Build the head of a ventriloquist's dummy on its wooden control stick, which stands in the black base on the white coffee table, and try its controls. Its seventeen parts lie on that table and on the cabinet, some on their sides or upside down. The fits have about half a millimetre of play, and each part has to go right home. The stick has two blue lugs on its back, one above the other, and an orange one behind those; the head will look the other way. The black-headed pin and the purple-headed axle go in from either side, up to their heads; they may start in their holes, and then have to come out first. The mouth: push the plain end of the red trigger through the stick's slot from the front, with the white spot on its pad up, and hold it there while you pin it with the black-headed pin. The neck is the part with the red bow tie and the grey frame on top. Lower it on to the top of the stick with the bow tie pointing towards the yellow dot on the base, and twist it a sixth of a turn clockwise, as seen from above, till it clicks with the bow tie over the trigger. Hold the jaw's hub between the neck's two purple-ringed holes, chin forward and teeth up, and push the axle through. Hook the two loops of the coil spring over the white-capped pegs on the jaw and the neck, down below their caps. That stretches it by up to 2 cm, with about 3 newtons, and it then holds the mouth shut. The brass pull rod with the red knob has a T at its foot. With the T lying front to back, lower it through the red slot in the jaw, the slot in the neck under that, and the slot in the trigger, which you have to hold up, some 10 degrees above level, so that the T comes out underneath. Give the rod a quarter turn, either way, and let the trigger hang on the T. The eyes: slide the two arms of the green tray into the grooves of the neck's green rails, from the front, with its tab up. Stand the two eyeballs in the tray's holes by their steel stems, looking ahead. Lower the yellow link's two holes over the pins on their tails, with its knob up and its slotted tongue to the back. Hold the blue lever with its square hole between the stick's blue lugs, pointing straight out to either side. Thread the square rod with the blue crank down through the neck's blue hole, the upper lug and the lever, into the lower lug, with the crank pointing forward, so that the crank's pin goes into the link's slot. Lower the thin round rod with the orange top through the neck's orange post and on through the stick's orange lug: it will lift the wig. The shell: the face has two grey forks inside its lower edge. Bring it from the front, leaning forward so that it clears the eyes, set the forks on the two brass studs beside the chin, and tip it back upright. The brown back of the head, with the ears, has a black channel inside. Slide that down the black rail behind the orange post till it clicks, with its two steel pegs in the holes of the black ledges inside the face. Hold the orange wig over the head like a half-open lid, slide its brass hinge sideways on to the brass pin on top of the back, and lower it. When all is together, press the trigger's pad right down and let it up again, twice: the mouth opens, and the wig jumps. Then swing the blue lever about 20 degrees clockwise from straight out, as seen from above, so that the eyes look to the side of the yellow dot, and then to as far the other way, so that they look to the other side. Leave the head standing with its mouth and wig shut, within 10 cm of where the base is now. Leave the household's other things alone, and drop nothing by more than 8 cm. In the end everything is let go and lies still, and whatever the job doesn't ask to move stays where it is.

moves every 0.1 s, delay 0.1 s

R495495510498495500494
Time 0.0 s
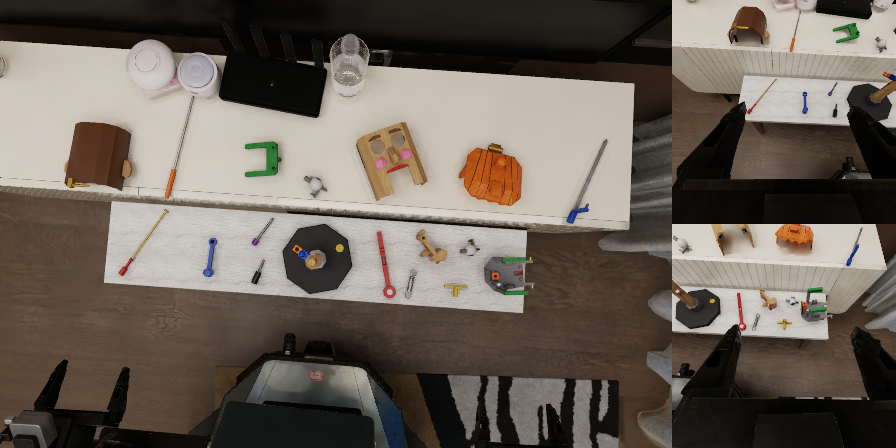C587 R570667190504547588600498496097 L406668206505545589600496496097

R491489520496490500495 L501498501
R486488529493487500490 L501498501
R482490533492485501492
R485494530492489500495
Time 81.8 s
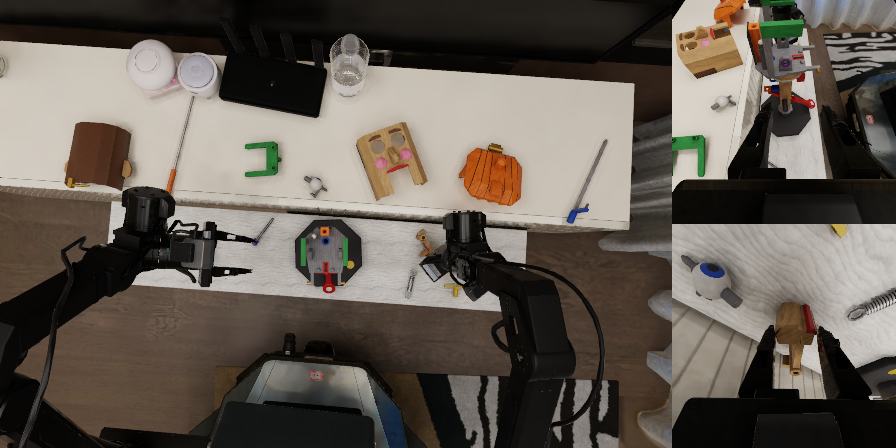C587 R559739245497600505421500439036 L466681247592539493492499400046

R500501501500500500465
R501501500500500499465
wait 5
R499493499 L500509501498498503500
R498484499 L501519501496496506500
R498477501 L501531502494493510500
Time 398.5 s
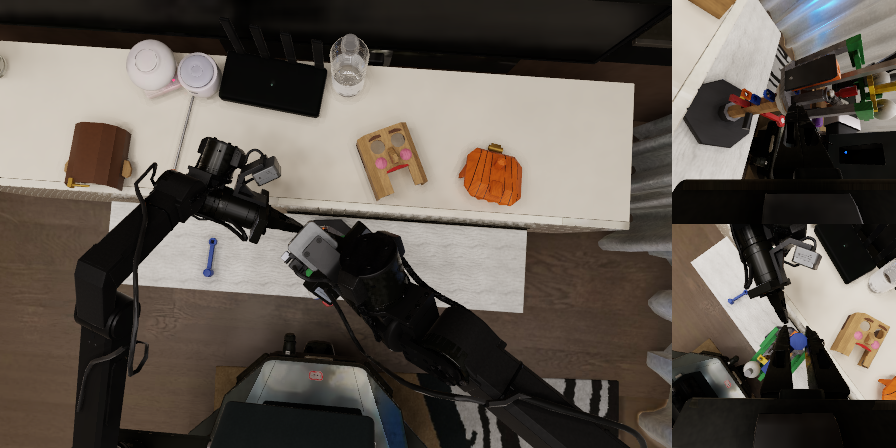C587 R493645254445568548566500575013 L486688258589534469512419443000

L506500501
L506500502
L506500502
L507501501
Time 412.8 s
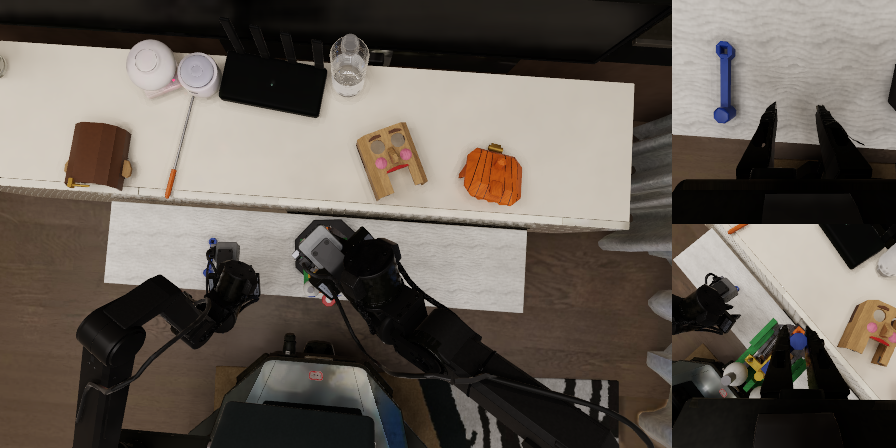C587 R494660254448568552571501571013 L446738239496591542600502503037

L486502489503483505500
L486501489504483504500
L486500489505483504500
L486499489506484505500
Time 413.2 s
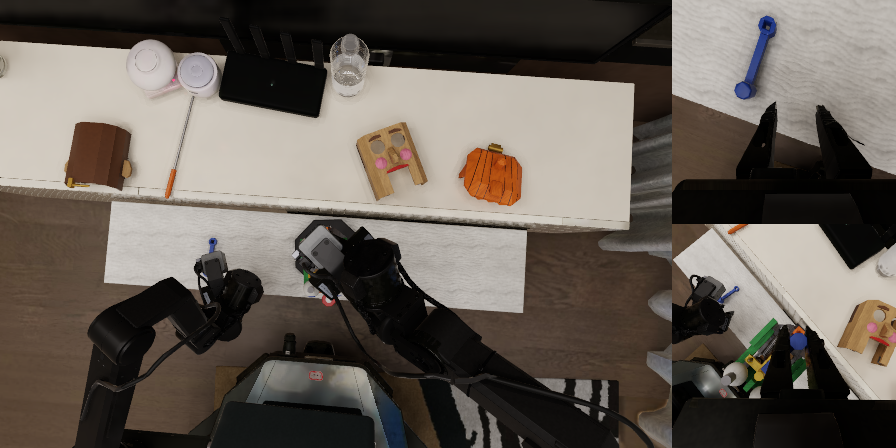C587 R494660254448568552571501571013 L440739236479588543595507530037

L488498490507486505500
L493498493504491503500
L494498494504493502500
L494497496505492502500
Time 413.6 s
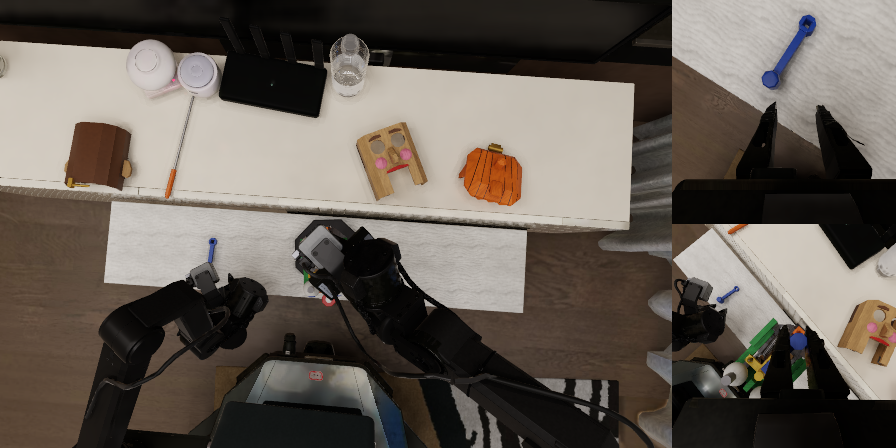C587 R494660254448568552571501571013 L435738233466583545587510548037

L494497495505493502500
L496498496505494501500
L496497495505494501500
L495497495505494502500
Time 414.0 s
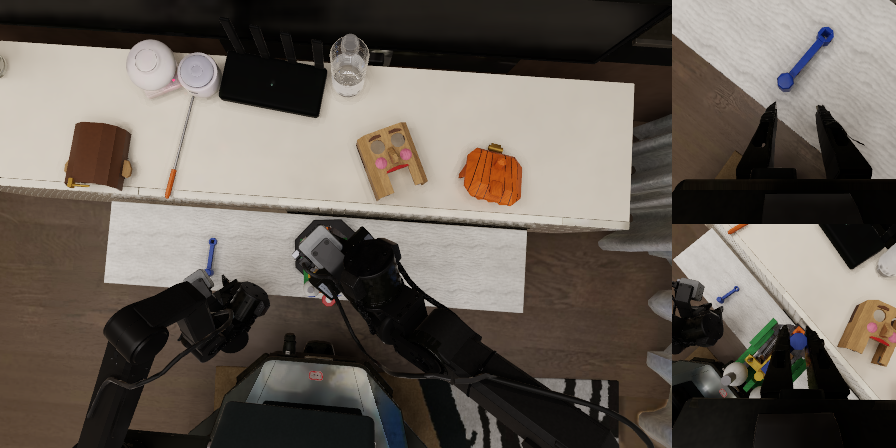C587 R494660254448568552571501571013 L431737231458578547581508558037

L496497496505495501500
L498499498502497500500
L500500498
L502499500
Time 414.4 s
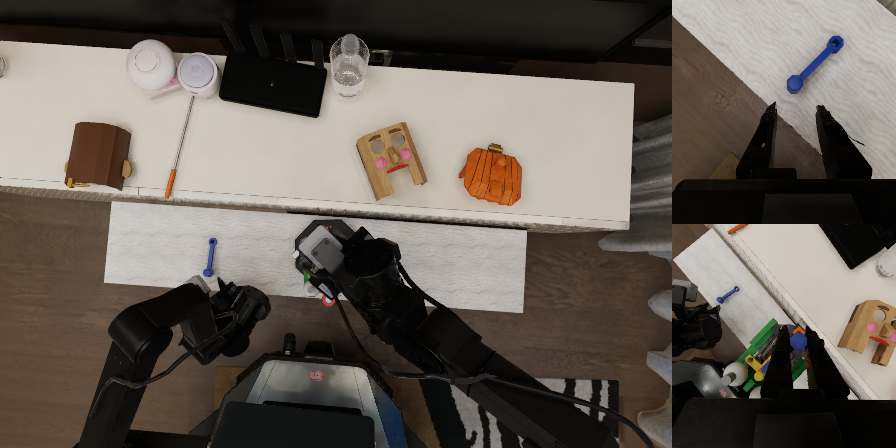C587 R494660254448568552571501571013 L430736231455576548578507562037

hold
hold
hold
hold
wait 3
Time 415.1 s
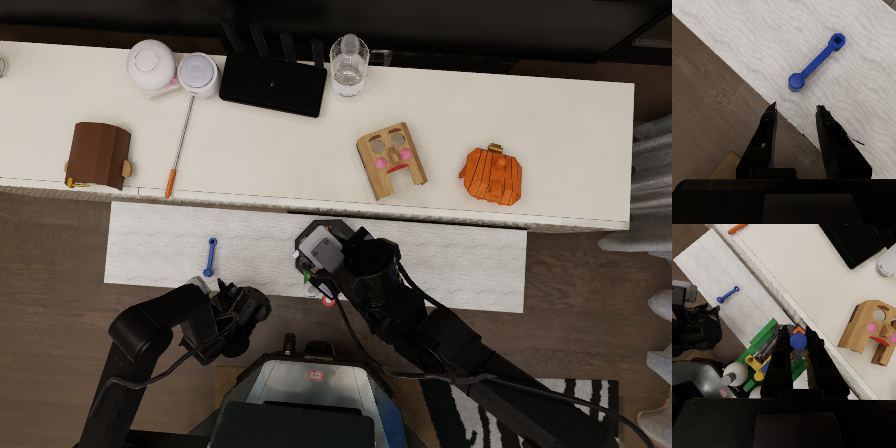C587 R494660254448568552571501571013 L430736230455576547578507562037

L497506506501500501500
L495511510501500502500
L494512511501499502500
L494511508
L494509507
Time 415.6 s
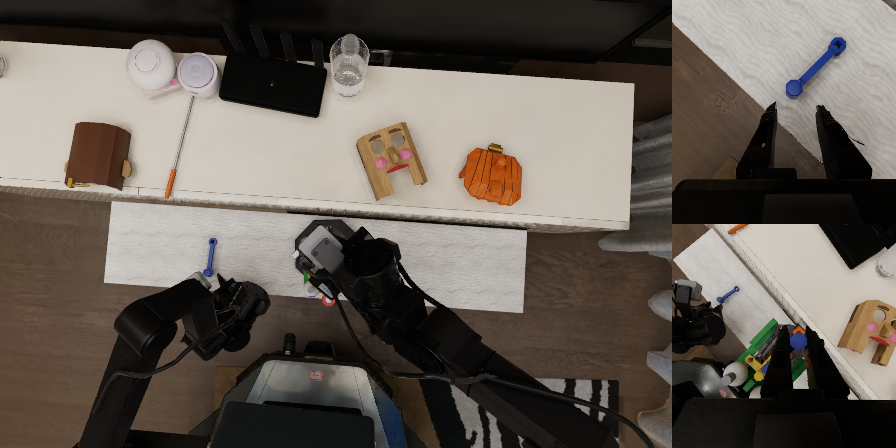C587 R494660254448568552571501571013 L429740233454574548578508563037

L494508506
L496505504
L497505504
L496506504
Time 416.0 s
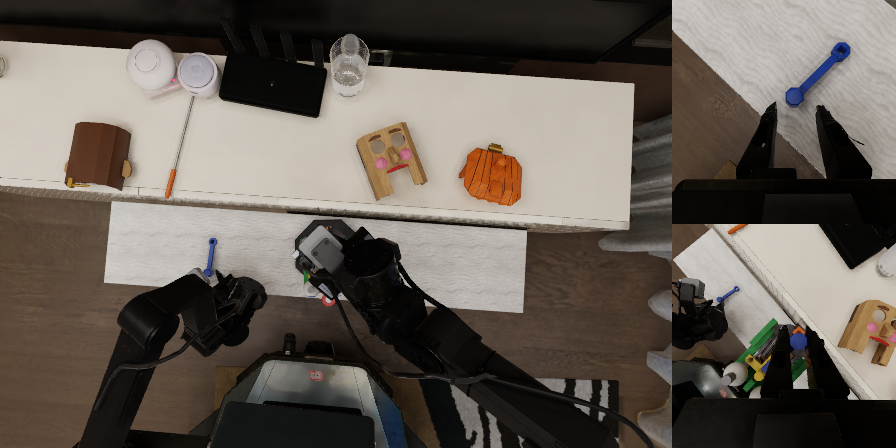C587 R494660254448568552571501571013 L428742235453574548578508563037

L494507505
L494507504
L496504503
L498502502501500500463
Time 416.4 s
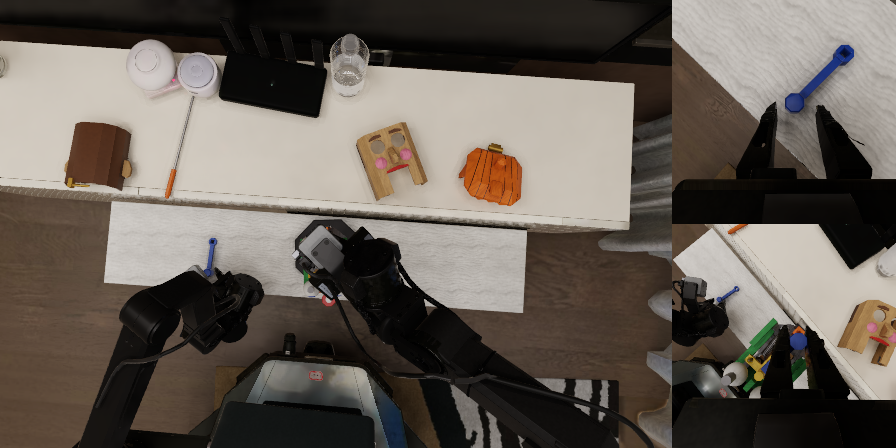C587 R494660254448568552571501571013 L426744236453574548577508563037

L499501502500500500463
L499501501500500500477
L499501501500499500483
L499501500500499500483
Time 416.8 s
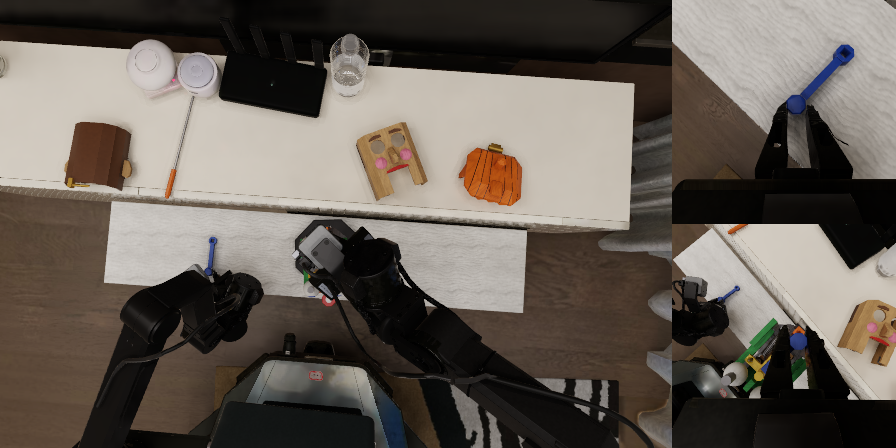C587 R494660254448568552571501571013 L426744236454574549577507563018

L499501500500500501483
hold
hold
hold
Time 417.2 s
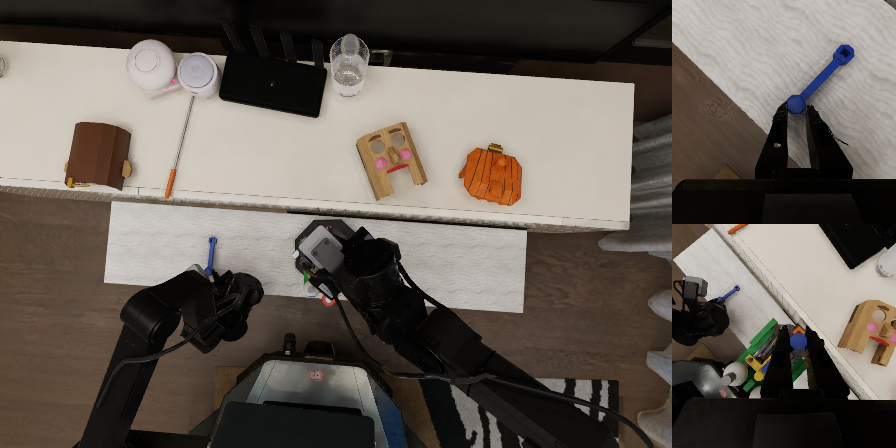C587 R494660254448568552571501571013 L426744236453574549577507563018

hold
L501487500
L503473500501501499490
L511474504498506497490
L519481509496511495490
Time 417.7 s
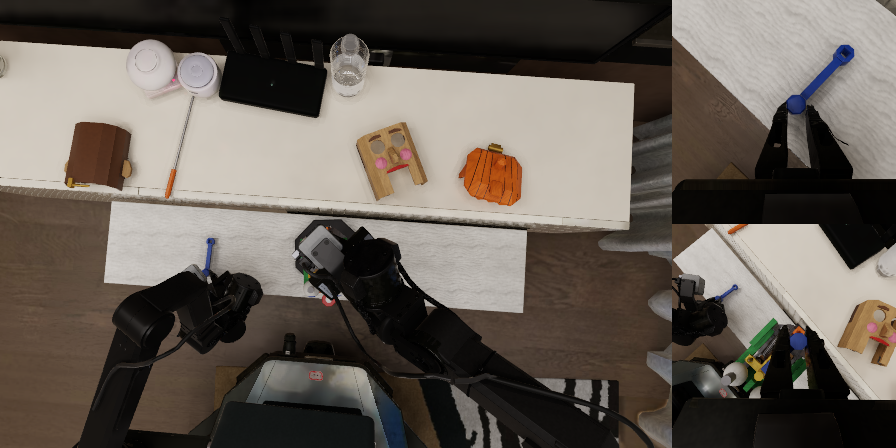C587 R494660254448568552571501571013 L426740236454574548578508562018

L522490511495515495490
L523492512495516495490
L523491512495517494490
L524489514497517494490
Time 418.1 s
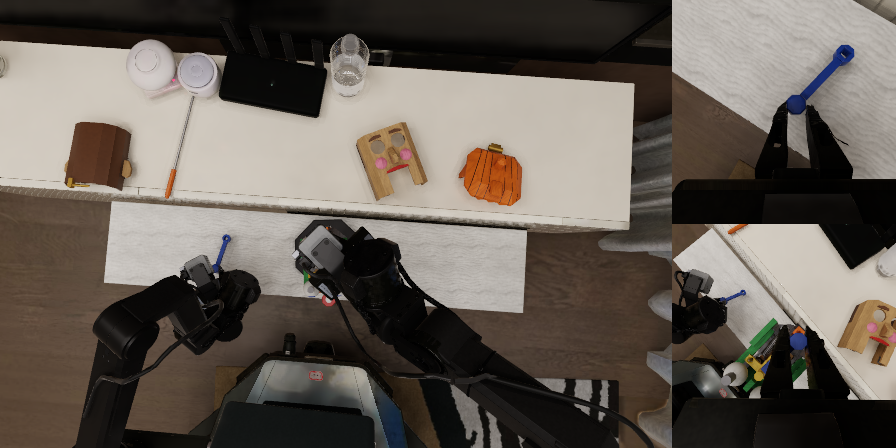C587 R494660254448568552571501571013 L433737239468581549590509544018

L523488514498517495490
L524488512498518495490
L524485513500518495490
L524484512501518495490
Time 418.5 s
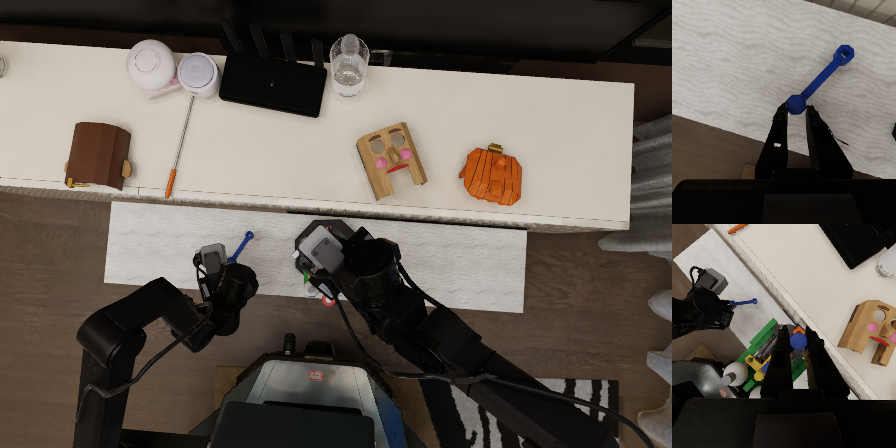C587 R494660254448568552571501571013 L443734243488586550599505515018

L524484511501518495490
L523482512502518495490
L523480512503518495490
L522480511504518495490
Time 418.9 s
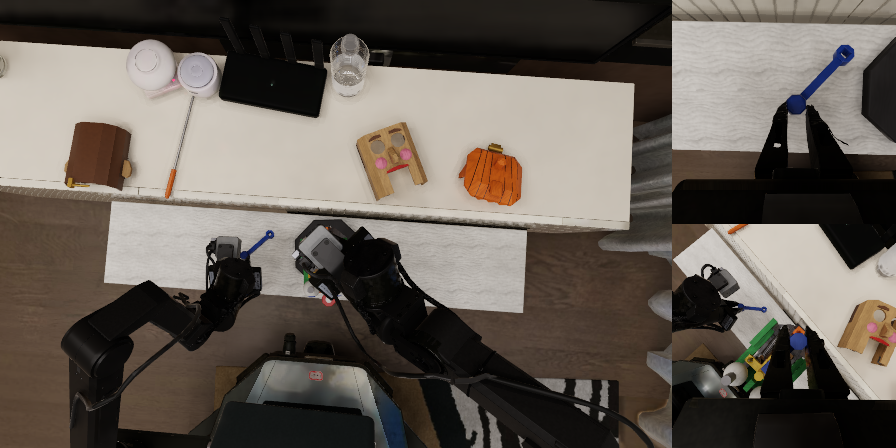C587 R494660254448568552571501571013 L452729246507586550599499489018

L521479510505518496490
L521479510506518496490
L521477510507517496490
L520476510507517496490
